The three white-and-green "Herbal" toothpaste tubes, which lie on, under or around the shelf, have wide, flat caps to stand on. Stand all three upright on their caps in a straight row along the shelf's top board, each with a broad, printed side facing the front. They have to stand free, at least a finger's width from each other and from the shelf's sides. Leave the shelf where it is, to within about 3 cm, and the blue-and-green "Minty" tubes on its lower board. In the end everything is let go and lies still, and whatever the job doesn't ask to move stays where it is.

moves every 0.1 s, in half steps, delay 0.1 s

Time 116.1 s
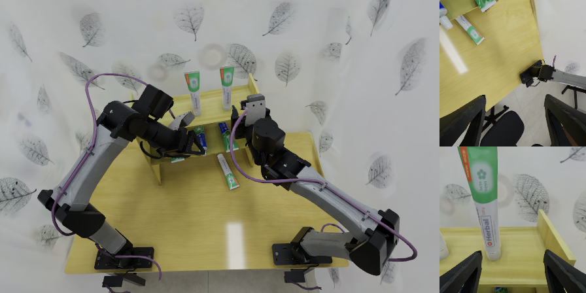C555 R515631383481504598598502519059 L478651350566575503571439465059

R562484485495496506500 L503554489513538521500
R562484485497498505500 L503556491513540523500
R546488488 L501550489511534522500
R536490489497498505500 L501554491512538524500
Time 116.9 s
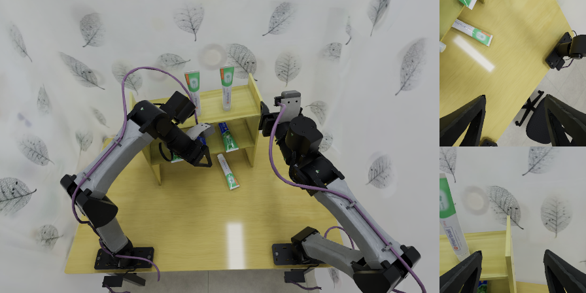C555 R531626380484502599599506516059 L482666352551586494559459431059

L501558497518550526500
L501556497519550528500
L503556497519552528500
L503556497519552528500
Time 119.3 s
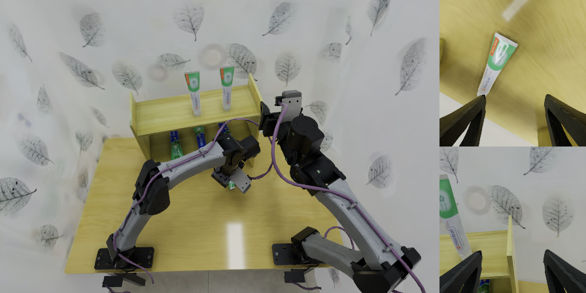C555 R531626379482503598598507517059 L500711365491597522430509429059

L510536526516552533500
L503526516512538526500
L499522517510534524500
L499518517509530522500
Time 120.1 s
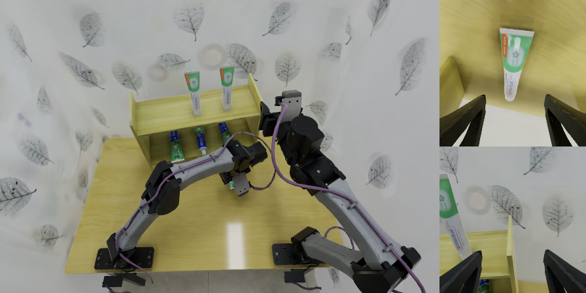C555 R531626380482503598598507517060 L504717373487592536410504456059

L494514508503514516500
L489516505501510516500
L489518504501510516500
L489518504501508516500
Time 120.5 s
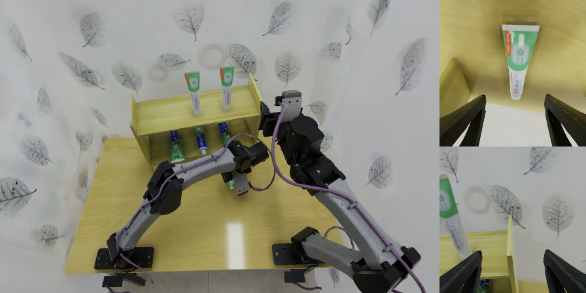C555 R531626380482503598598507517060 L506717375487591539408503461059

L487516500500506515500
L486514496498504513500
L486512494498502513500
L485510492498502513500
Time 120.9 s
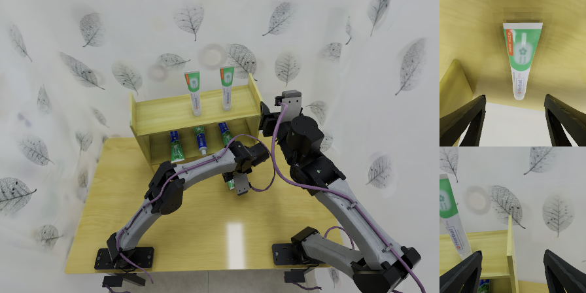C555 R531626380482503598598507517060 L506718376487591540407503463059

L482512491498500513500
L480514489498500513500
L482512489497500511500
L484510490497500509500
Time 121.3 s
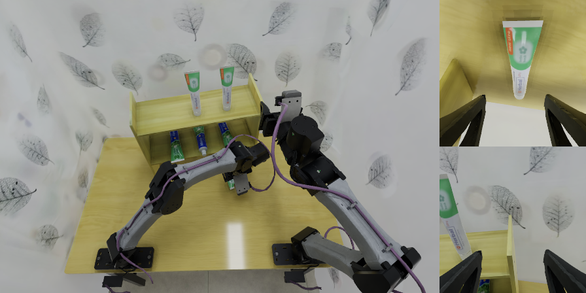C555 R531626380482503598598507517060 L506718376485590540407501463059

L487508493496500508500
L490508495497500505500
L495504497
hold
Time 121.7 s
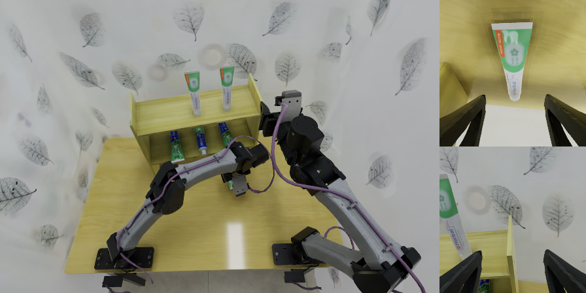C555 R531626380482503598598507517060 L504719375482590539407497463059

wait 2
L497524511502500499500
L496544520504498501500
L499548525
L506542532505500496500
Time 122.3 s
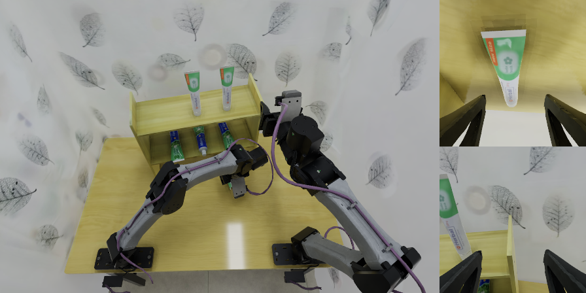C555 R531626380482503598598507517060 L502725375479590539407494464059

L504538534505500494500
L503536530505500494500
L504532526505500494500
L507524523505500494500
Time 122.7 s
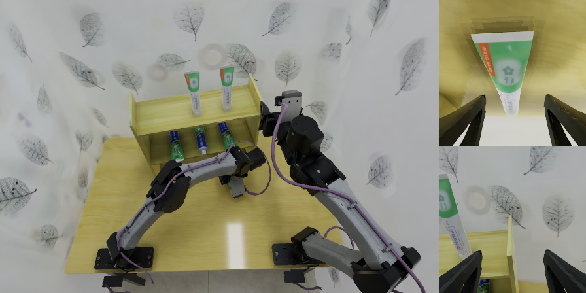C555 R531626380482503598598507517060 L501730378480590539407495463059

L507520521
L504520520
L502520518
L502522518
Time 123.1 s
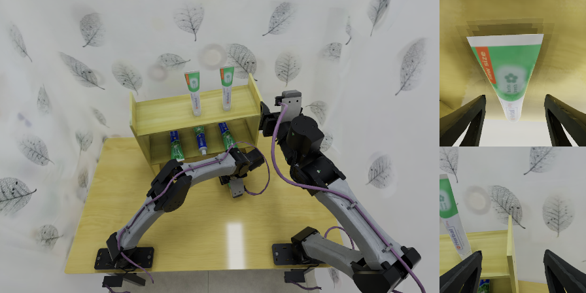C555 R531626380482503598598507517060 L501733379481590540407496463059

L503520518
L503516516
L504510513
L504506511
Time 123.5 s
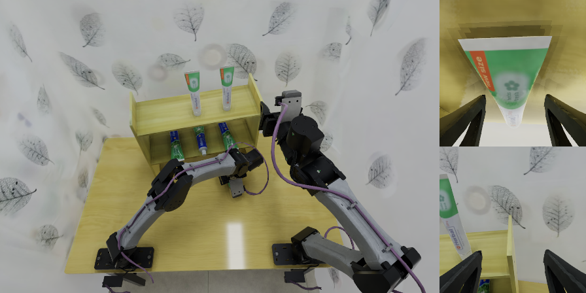C555 R531626380482503598598507517060 L501734380481590540407497463059

L503506510
L503506510
L503506510
L500506508
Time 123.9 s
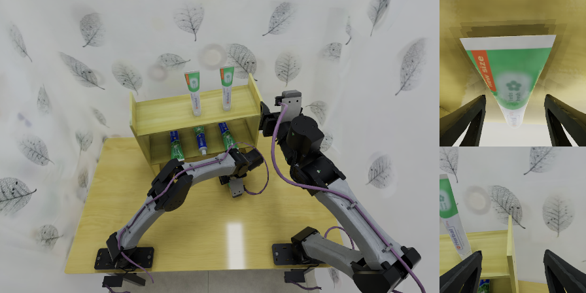C555 R531626380482503598598507517060 L502735381481590540407497463059

L500504506
hold
hold
hold
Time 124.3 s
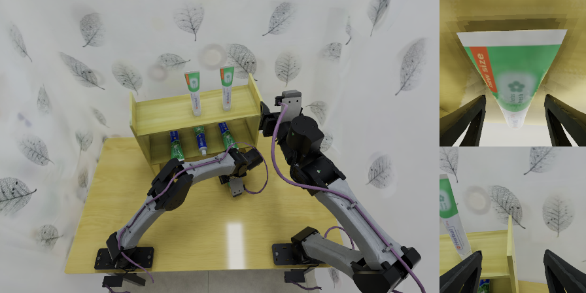C555 R531626380482503598598507517060 L502735382482589541407498463059

hold
L501500497498500501492
L501500497498500501492
L502498499500500500484
L502496499500500500484
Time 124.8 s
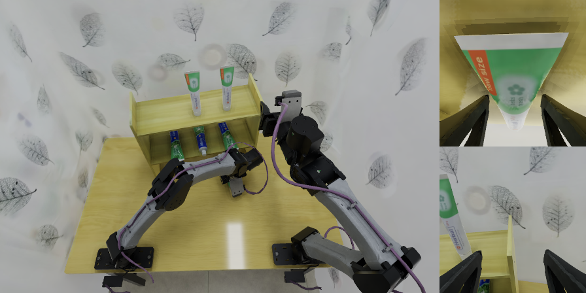C555 R531626380482503598598507517060 L501736382481590540407497463046

L502492499500500500484
L502492499500500500484
L502492499500500500484
L503494501500500500484
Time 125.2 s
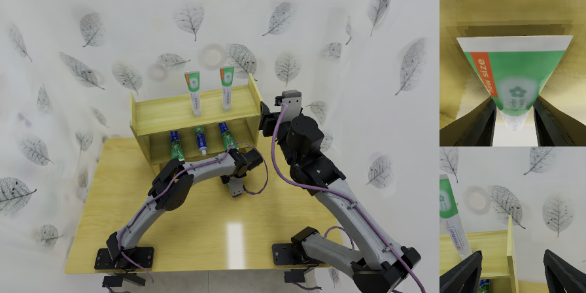C555 R531626380482503598598507517060 L501736382481590540407496463036

L504494501501500497492
L505494503501500497492
L503496501501500497492
L504496501
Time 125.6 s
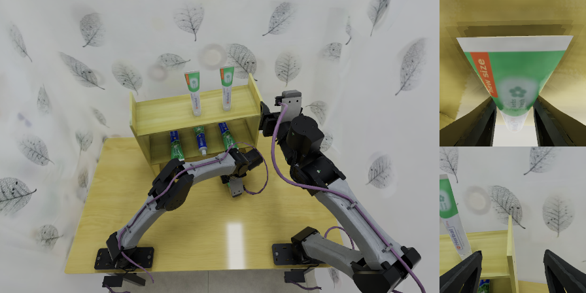C555 R531626380482503598598507517060 L501736382481590540407496463036

L503496501
L503496501
L503496501
L503496501
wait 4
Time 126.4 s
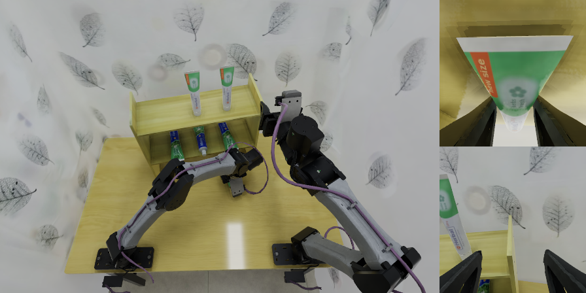C555 R531626380482503598598507517060 L502736382481590540407497463036

hold
L499482496500498500490
L498468494502496499490
L500458492505490494490
L501446491507482487490
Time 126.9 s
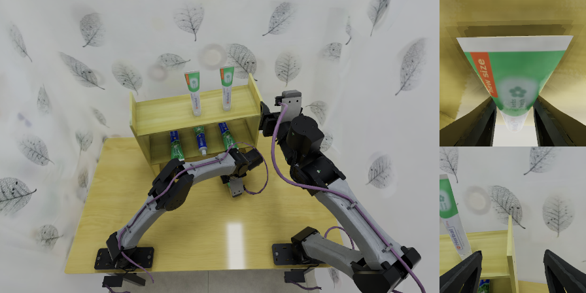C555 R531626380482503598598507517060 L501736381480590540408496462036

L504440486511474480490
L506440479514468477490
L503442463515462474490
L503448457514458472490
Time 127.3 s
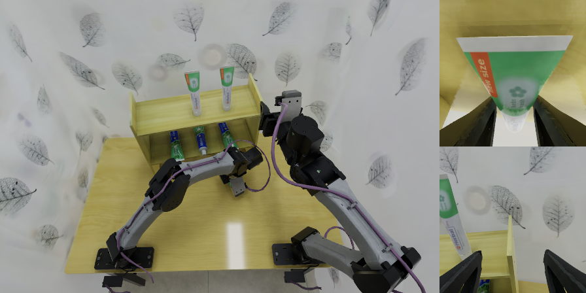C555 R531626380482503598598507517060 L501730379483590541413506450036

L497442451516454470490
L498434453517452466490
L494422454518450463490
L495414458519448461490
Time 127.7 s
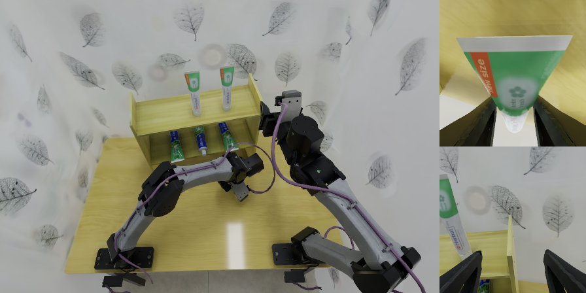C555 R531626380482503598598507517060 L500724369486590542426519435036

L492410461519448461490
L486412460518448463490
L476412463517450466490
L472410465515450466490
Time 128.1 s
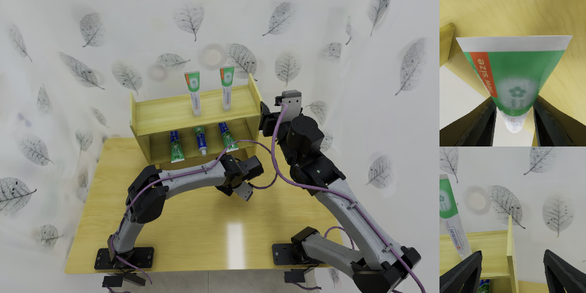C555 R531626380482503598598507517060 L500711362493589546448536422036

L468406472515452466490
L466402477517452466490
L462398487519454467490
L458394492519454467490
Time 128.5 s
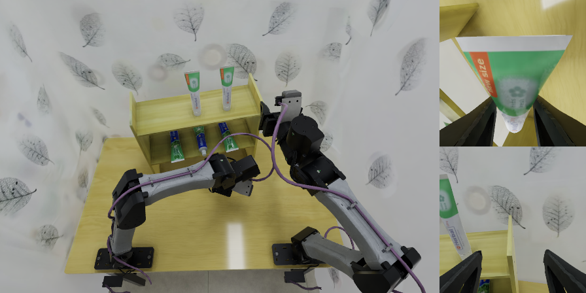C555 R531626380482503598598507517060 L496697357498587549472547416036

L456390499519454467490
L456384505520454464490
L457376511522456462490
L457370516525456459490
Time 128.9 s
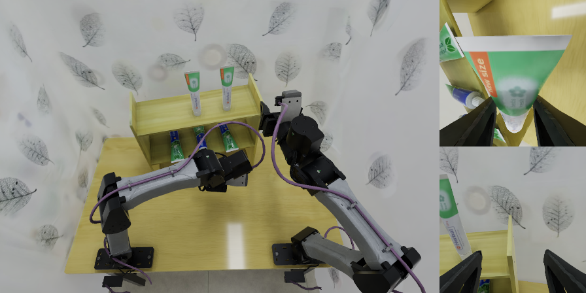C555 R531626380482503598598507517060 L490683356501584555497555416036

L453368519525456459490
L452368519525456459490
L449372524525456459490
L443376526525456459490
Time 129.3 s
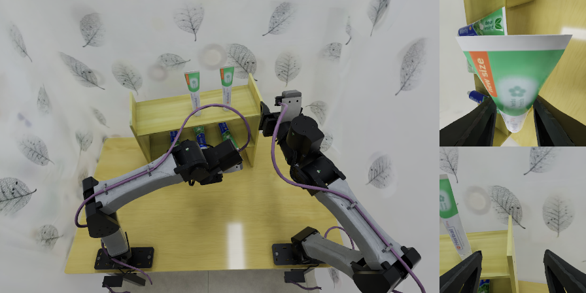C555 R531626380482503598598507517060 L485666357506578563523560423036

L441380527525456459490
L441378527525456459490
L441380527527458458490
L439384527527458458490
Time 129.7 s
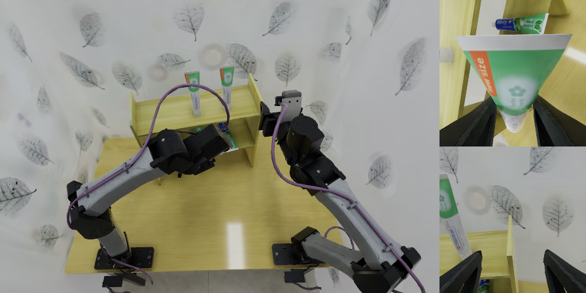C555 R531626380482503598598507517060 L478650360509570571548559435036

L437390528527458458490
L438390530527458458490
L441396533526458456490
L442402535526458456490
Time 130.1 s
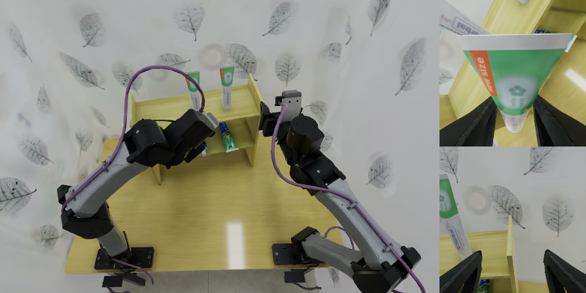C555 R531626380482503598598507517060 L470635363509561578570553451036

L445414540524458457490
L451424545522458457490
L457436551522458457490
L463450557521458460490
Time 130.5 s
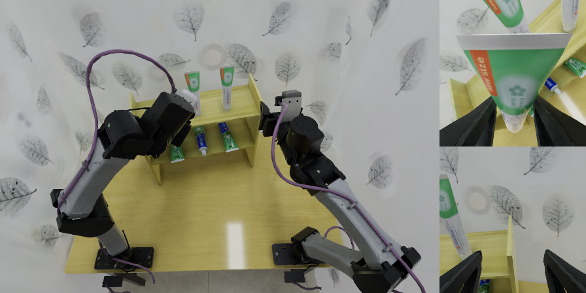C555 R531626380482503598598507517060 L461623368506552585587539470036

L469464562519458461490
L473462567522458457490
L475466568524458455490
L476470564522460457490
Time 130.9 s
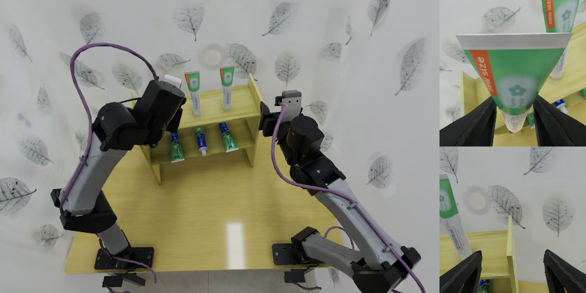C555 R531626380482503598598507517060 L455621376497548588596526489036

L485476553520468464490
L492488549516472472490
L497494543515476474490
L496498541514476479490
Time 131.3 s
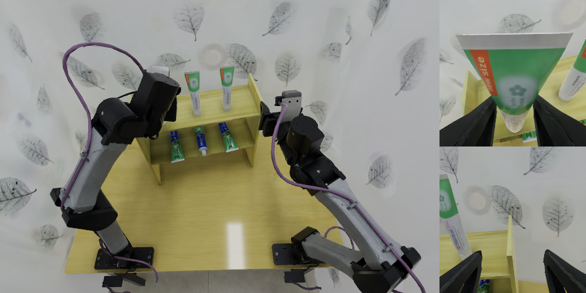C555 R531626380482503598598507517060 L452620381492545589599513502036

L497496537514480483490
L495492531514480483490
L493490531514482483490
L494492529512482486490
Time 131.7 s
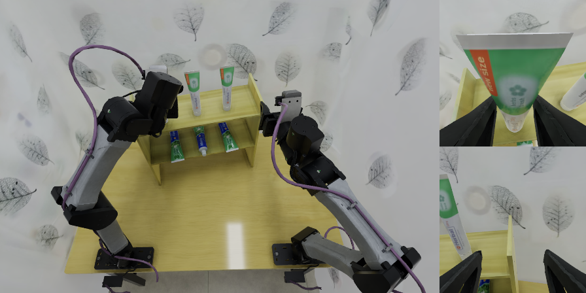C555 R531626380482503598598507517060 L451622383489544589599507509036

L496496528511484488490
L498494526512484490490
L499496525510486493490
L499494523509488495490
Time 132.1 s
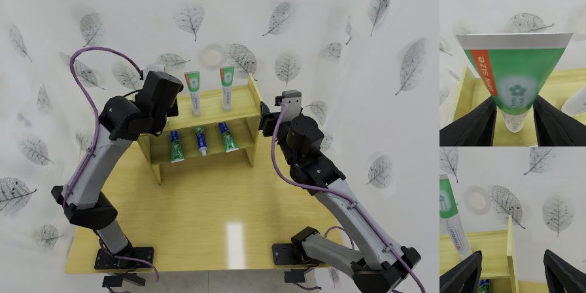C555 R531626380482503598598507517060 L450623384487544589599504513036

L500492521509490495490
L500492521509492495490
L502490518509492495490
L502490518510492497490
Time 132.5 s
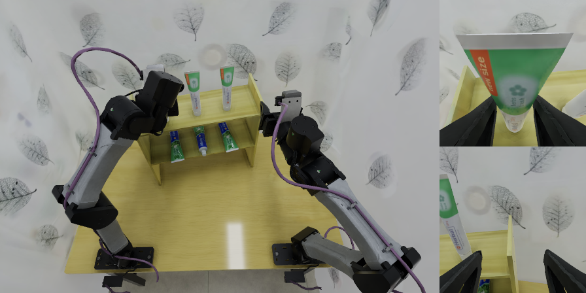C555 R531626380482503598598507517060 L450623385486544589599503514036

L501490516508494498490
L502492512506496498490
L500494506
L498492501
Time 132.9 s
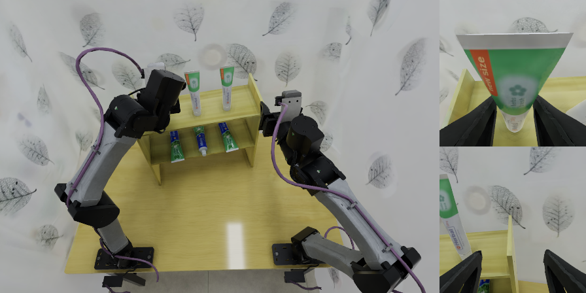C555 R531626380482503598598507517060 L451623387484542589599503517036

L497494499
L499496496
L499496496
L499496496
L499496496
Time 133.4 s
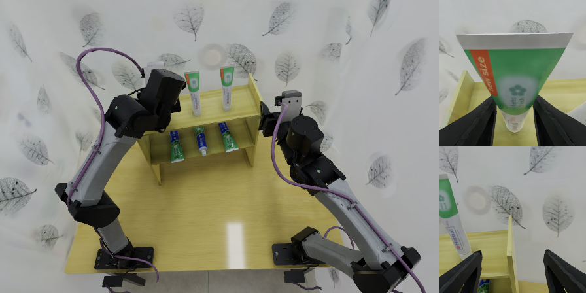C555 R531626380482503598598507517060 L451622387484541590599502517036

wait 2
L499504498
L499504498
L499504498
L499504498
hold
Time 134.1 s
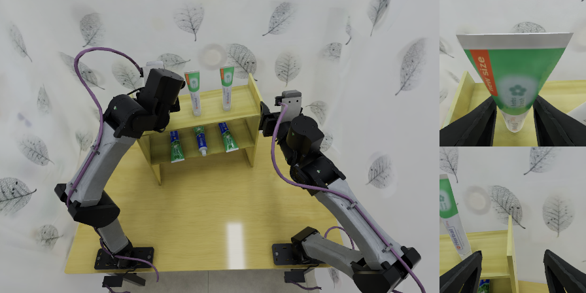C555 R531626380482503598598507517060 L450621387484541590599501517036

hold
hold
L501510502499500498490
L501518502501502497490
L501518504
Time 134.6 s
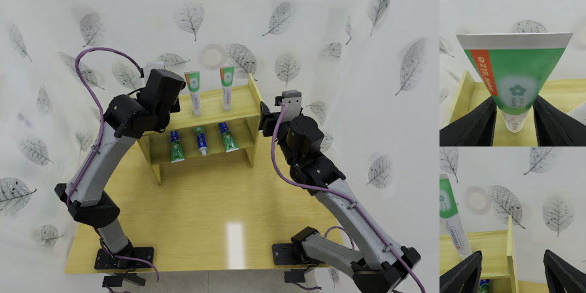C555 R531626380482503598598507517060 L451624387483542589598504517036

L499504503506502492490
L499496503507504489490
L501502504506504492490
L503506503504504492490
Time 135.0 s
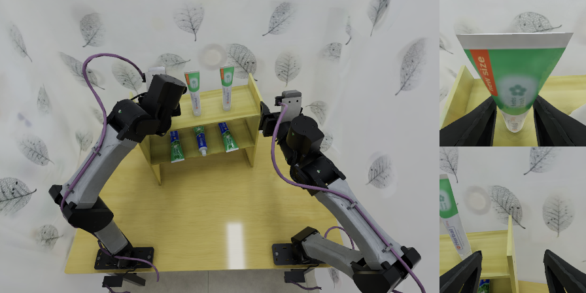C555 R531626380482503598598507517060 L450626387483541590598502518036

L505508503503504495490
L506508505
L508508504
L508508504
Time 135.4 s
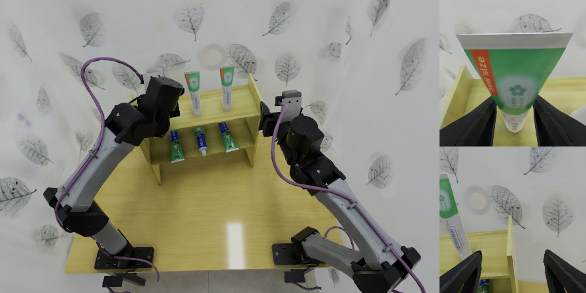C555 R531626380482503598598507517060 L449626387484540590598500518036

L506508505
L506508505
L505508503
L506508500
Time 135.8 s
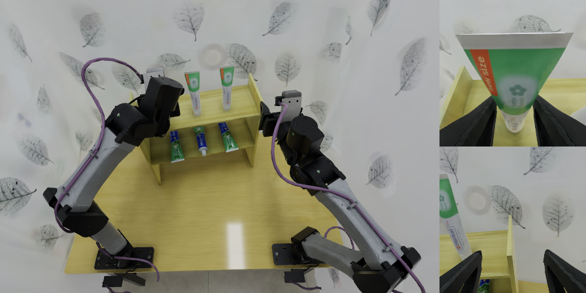C555 R531626380482503598598507517060 L450626388484539591598499517036

L506508500
L504508501
L504506499
L504506499
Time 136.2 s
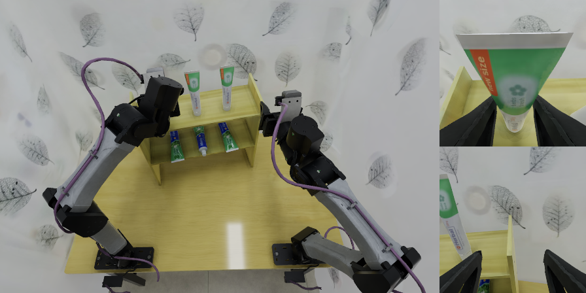C555 R531626380482503598598507517060 L450626388485539591599499517036

L504506499
L502506499
L502506499
L502506499
L502506499
L502506499
L502506499
L502504499
L502504499
L502504499498502501525
L502504499498502501524
L500502500498500501516
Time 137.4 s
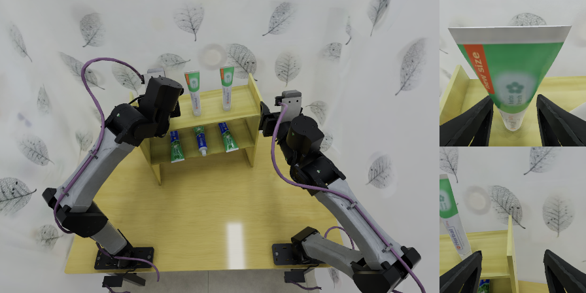C555 R531626380482503598598507517060 L451629388488542590599500514059

L494488500504496501500
L492484502506494500500
L492482502506494500500
L492482502506494500500
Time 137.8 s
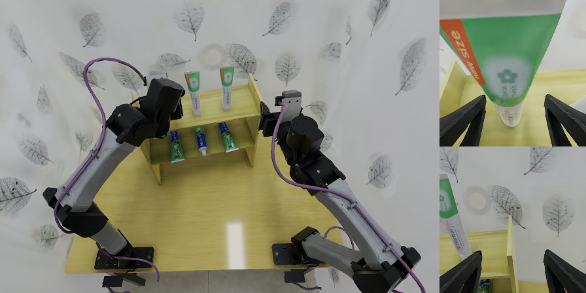C555 R531626380482503598598507517060 L451629387488543590599500514059

L494486502506494500500
L496492487
L501496475
L501498462
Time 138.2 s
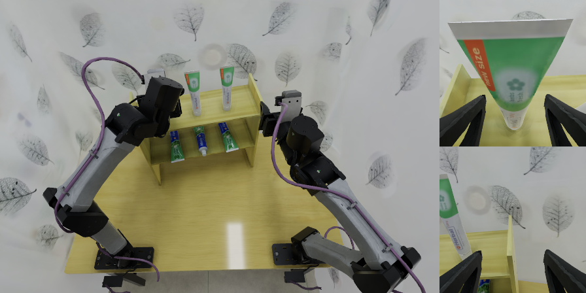C555 R531626380482503598598507517060 L450627387485540590599500516059

L498500453498496501500
L490498447
L484496442497494499500
L483488445501494497500
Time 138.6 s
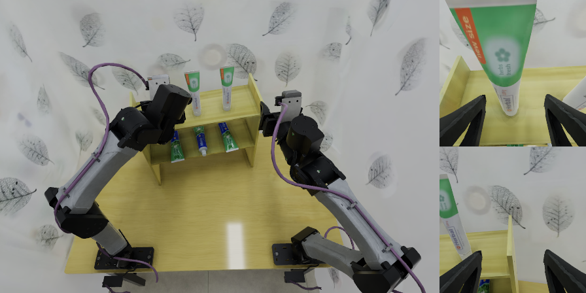C555 R531626380482503598598507517060 L453629381484542589599503516059

L482482449503496495500
L482482455503496497500
L482482462503496497500
L483486472
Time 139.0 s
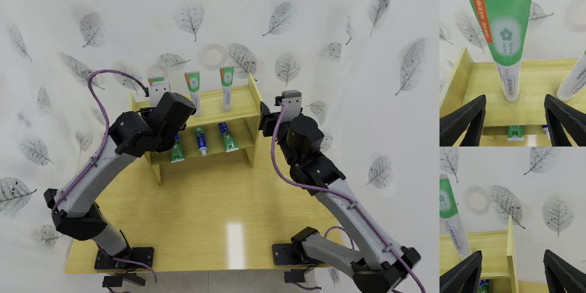C555 R531626380482503598598507517060 L454628375484542589599502517059

L486486475
L488486476503500497500
L492484473
L494488475
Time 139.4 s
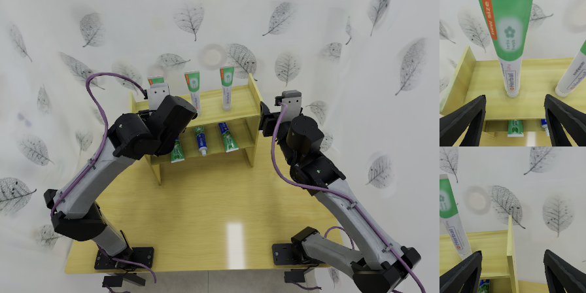C555 R531626380482503598598507517060 L454627373484541590599501517059

L489488478
L487488485
L486492490
L487494492
